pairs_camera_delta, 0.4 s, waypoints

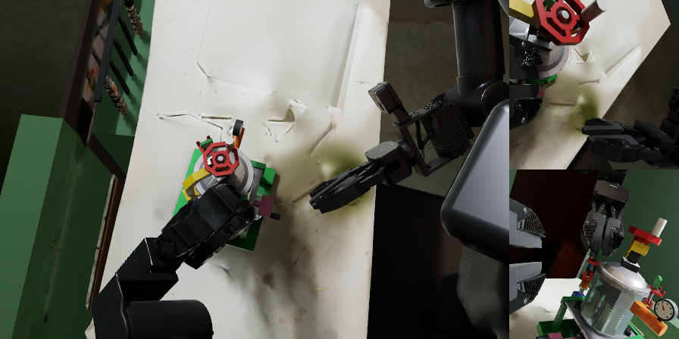R 110 55 924, -87 49 1, -8 -17 98, 18. L -27 55 899, 45 -30 84, 68 73 -10, 6. Camera 1105, 0 -30 -96

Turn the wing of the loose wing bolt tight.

R: position x=+0 y=+0 z=+0 grip=+1 | L: position x=-3 y=-2 z=+1 rotation rx=+1.4 ry=+3.2 rz=+12.9 grip=-3
